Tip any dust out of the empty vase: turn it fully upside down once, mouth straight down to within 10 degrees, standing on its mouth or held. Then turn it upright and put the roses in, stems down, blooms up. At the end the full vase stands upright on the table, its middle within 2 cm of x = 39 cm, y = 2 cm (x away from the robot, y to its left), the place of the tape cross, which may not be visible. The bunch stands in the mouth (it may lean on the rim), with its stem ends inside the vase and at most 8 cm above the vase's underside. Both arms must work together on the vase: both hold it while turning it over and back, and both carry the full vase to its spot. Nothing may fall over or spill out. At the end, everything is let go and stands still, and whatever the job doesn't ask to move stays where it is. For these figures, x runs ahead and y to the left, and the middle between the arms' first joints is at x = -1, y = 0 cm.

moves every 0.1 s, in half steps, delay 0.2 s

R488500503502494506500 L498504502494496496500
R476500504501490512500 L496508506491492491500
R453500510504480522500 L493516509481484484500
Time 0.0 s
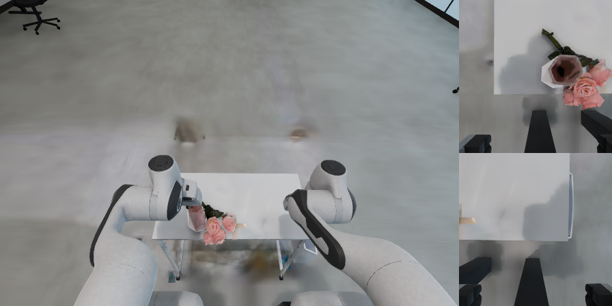C550 R576706349502600499600498501078e574619235 L450702352498600504600502499078e450619234

R437500513505472533500 L491522513474478478500
R424502516509466539500 L488528519466472473500
R420504518511464541500 L486532525462470471500
R418510519513464541500 L484532529460470469500
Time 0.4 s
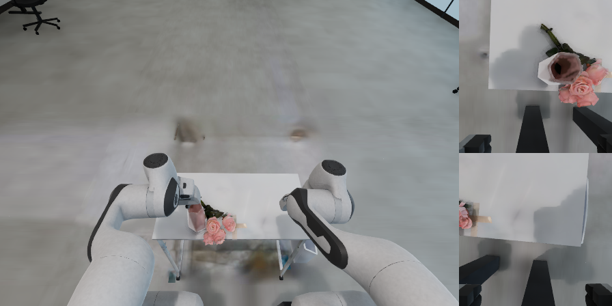C550 R569706350492600501599508510078e577619235 L450703352506600498600495505078e449618238

R418516519513462541500 L484532529460470469500
R420522518515464539500 L483532531460470471500
R420526518517464539500 L484532529460470471500
R422530518519466538500 L486530529460470471500
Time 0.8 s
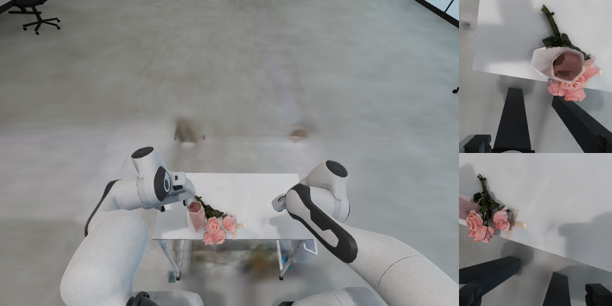C550 R557705353471596504592526529078e584618237 L447707354522596484596482521078e448614251

R422532516519466538500 L485530531458468469500
R422534516521466538500 L483528531458468469500
R424534516523468538500 L481528531460470469500
R426536518527470536500 L481530531460470471500
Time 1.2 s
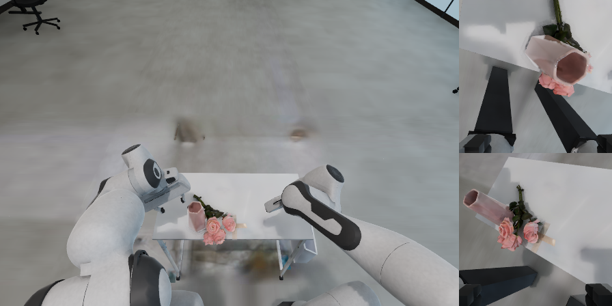C550 R545707355452587506578540548078e590617244 L445711357540587472588473539078e446613265

R428540518527470534500 L481530531460470469500
R428542516529472534500 L483528531460470469500
R428544518531474533500 L481528531460470469500
R430544522533476533500 L481528533460470469500
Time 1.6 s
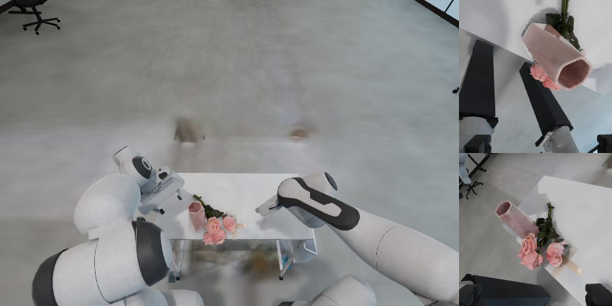C550 R533710357433574508560547564078e595616254 L443715359557574465576468556078e444614280

R432542527534476531500 L479528532460472469500
R431542531536478529500 L479530532460472469500
R431542531538480531500 L479530532460472469500
R429544530540480531500 L479530532460470469500
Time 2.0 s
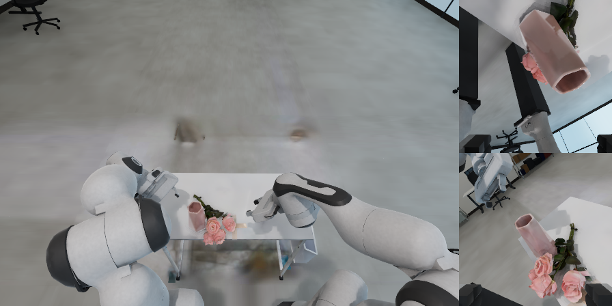C550 R522715358419558510543545578078e594615266 L441718362572558463562469572078e441617293

R429546532540482531500 L479530532462470469500
R429548532542484529500 L479530530463472467500
R429550532542486529500 L479530530463472467500
R427552532544490530500 L481530531463472467500
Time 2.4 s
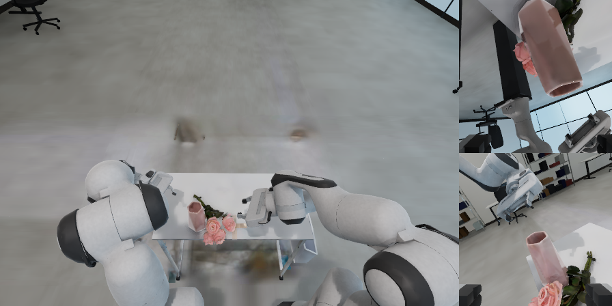C550 R511719360409540511527537589078e584614278 L439722366585540466546475585078e437623305

R431552531542492527500 L483530531462472469500
R450546526533494519500 L486522525472480476500
R454542522529494514500 L490520521474482478500
R456532521527496514500 L494516520478484480500
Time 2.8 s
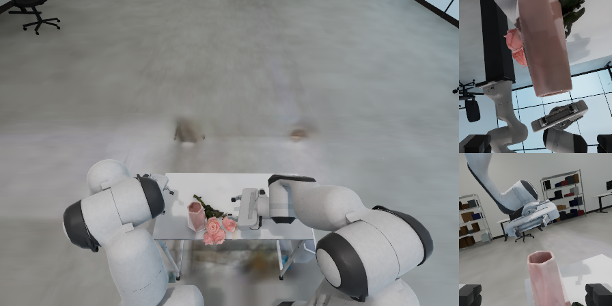C550 R501723362403521513517522596078e566616288 L437726369594522474530484594078e432629314

R455526516525496516500 L496514520478486480500
R461524513521498516500 L497512516481488482500
R469524512517498513500 L499510514483488485500
R475522512515500511500 L503508510485490487500
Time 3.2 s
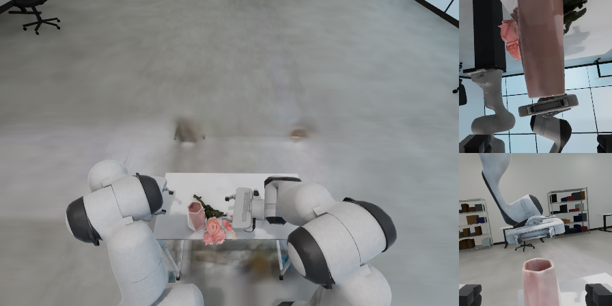C550 R495726364401511512514511598078e555619293 L436728371597512480521491597078e429634319

R479518512515500509500 L505504508487492487500
R479516512513500509500e472524530 L505504506487492487500
R479514510513500509500 L505504506487492487500
R483514509511500509500 L506504504489492487500
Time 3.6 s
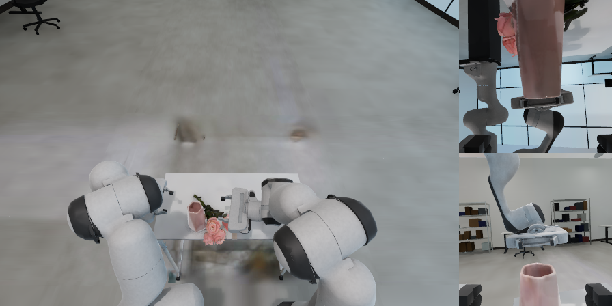C550 R491728365401505512512505599078e549623297 L437730372598506484517496599078e428636321

R489512509509502507500 L504502502491494489500
R495512508506502504500 L504500502493494491500
R498510506504502504500 L504500502495496494500
R498508506 L504498502495496494500
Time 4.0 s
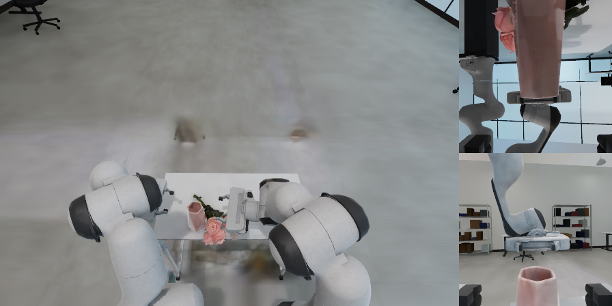C550 R488729365401502512512502599078e547624299 L437730372599503486514498599078e428637322

R498508504 L504498500496496494500
R498508504 L502500500496498494500
R500506502
hold
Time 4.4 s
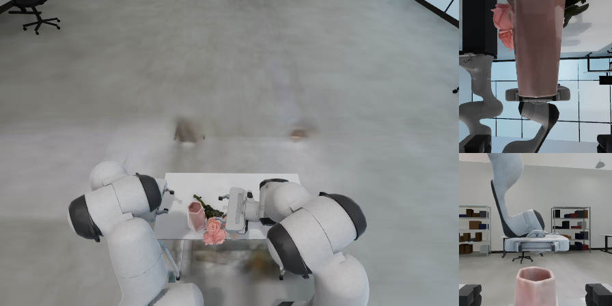C550 R488729366401500513513501599078e546625300 L437730372599501487513499599078e427637322

hold
hold
hold
hold
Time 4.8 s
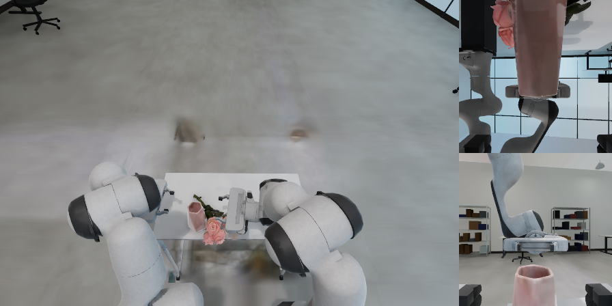C550 R488730366401500513513500599078e545626300 L437730372599499487513500599078e427638322

R484498501 L516500499
R468500501 L532500497
R441500505500498500500 L559500491500498502500
R421506508 L581502486
R407512511500494496500 L598504482502496506500
R403516510498494494500 L602502478501494508500
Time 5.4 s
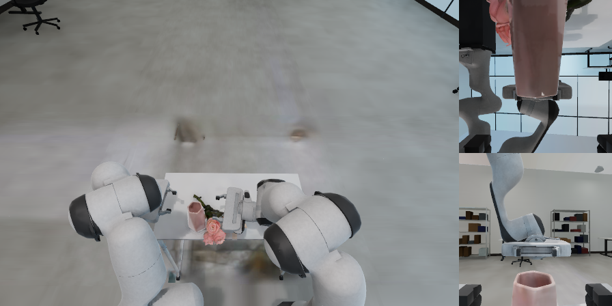C550 R484729366401498513513500599078e544626300 L441730372599497487513500599078e428638322

R425516510496496494500 L580498480503496508500
R437524511495496494500 L566506479503496508500
R449530512495498494500 L552514482503494508500
R455532514495498494500 L545520484503494508500
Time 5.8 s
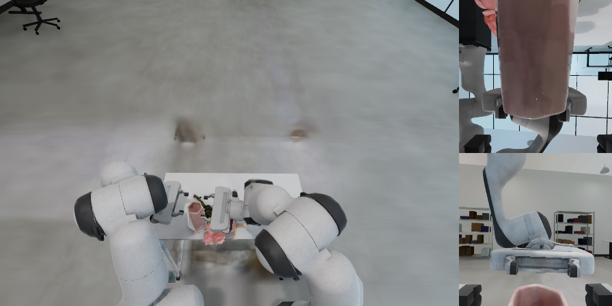C550 R471730367401497510510498599078e538629300 L455731371599496488512502599078e432635321

R467526511495500494500 L535518487505496506500
R477528508495500494500 L523520488505498506500
R485528507495500494500 L515524491507498507500
R492528505494500496500 L509528493507498507500
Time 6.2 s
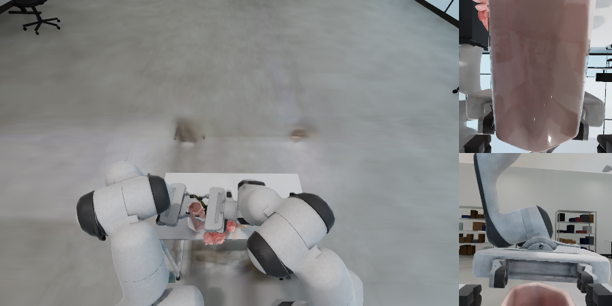C550 R466733368400497509509498600078e535632302 L460733370599496490510503599078e434634321

R494526505494500496500 L506530495507498507500
R494518504 L506526495507500507500
R494516504 L506528496507500507500
R494516504 L506530496506500504500
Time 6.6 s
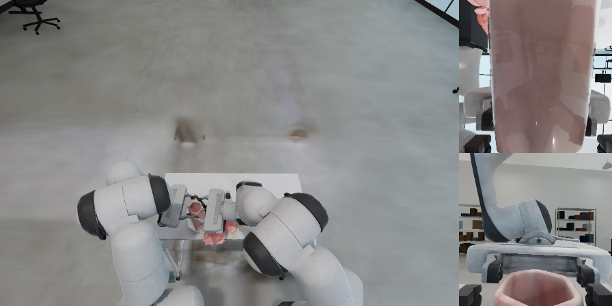C550 R465737368400499509509498600078e532635303 L461735369600497491509503600078e434634321

R496512504 L506528498506500504500
R496512504e497508510 L506528498506500504500
R496510504 L504526500508500505500
R498506504 L504522500507500507500
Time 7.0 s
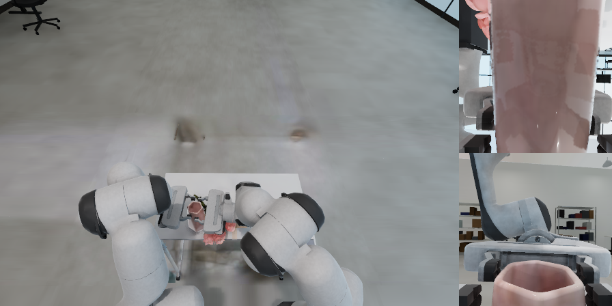C550 R464739368400500509509499600078e531636304 L461737369600497491509503600078e434635322

R500504504 L502520500507502507500
R500500504 L502516502507502507500
L502516502508502505500
L502516502508502505500
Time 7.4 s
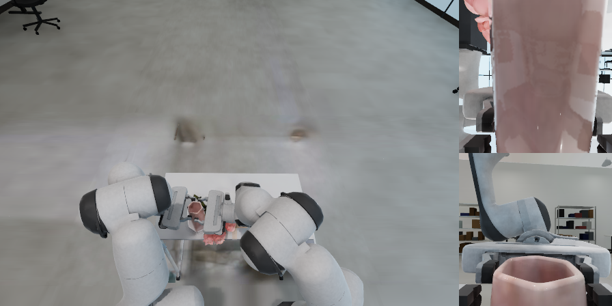C550 R464740368400500510510500600078e531637305 L462738369600497491509503600078e434636323

L502516502508502505500
L504514500506502504500
L502510500
L502504500
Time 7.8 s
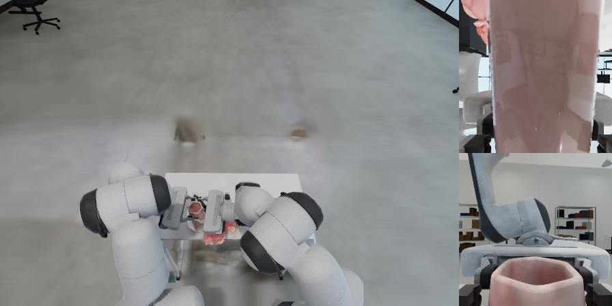C550 R464740368400500510510499600078e531637305 L462739369600498491509501600078e434636323

hold
hold
hold
hold
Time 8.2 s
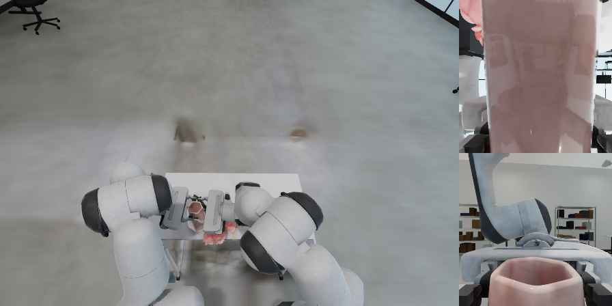C550 R464740368400500510510499600078e531637305 L462740369600500491509500600078e434636323

hold
hold
hold
hold
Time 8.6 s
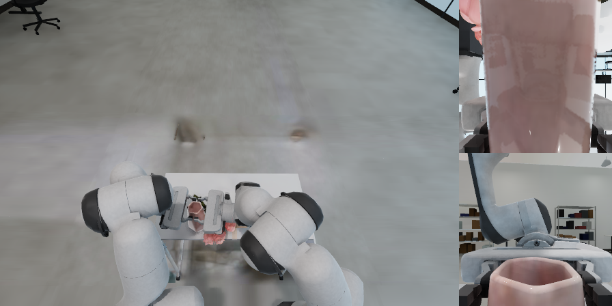C550 R464740368400500509509500600078e531637305 L462740369600500491509500600078e434636323

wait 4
R500500500500500500492 L500498498500500500492
R500500500500500500492 L500498498500500500492
R500500500500500500484 L500498500500500500484
R498500496500500500484 L502498502500498500484
R498500496500500500484 L502498502500498500484
